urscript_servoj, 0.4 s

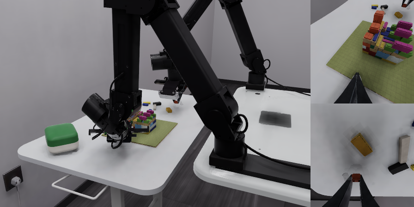R joints 28 114 62 -41 12 -64, 290 -193 30, 0 -20 -98, 100 2 0, 15. L joints -3 123 39 30 47 47, 346 155 16, 34 -75 -57, -91 -41 1, 0. Camera -72 841 409, 38 -86 -34, -91 -40 0
servoj([0.4908, 1.9979, 1.0842, -0.7226, 0.2021, -1.1119]) # right
rq_move(212) # right
servoj([-0.0523, 2.1388, 0.6812, 0.5176, 0.8129, 0.8271]) # left
rq_move(255) # left

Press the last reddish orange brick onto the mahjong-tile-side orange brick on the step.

servoj([0.2602, 1.8286, 0.7903, -0.3947, -0.4402, -1.3506]) # right
rq_move(228) # right
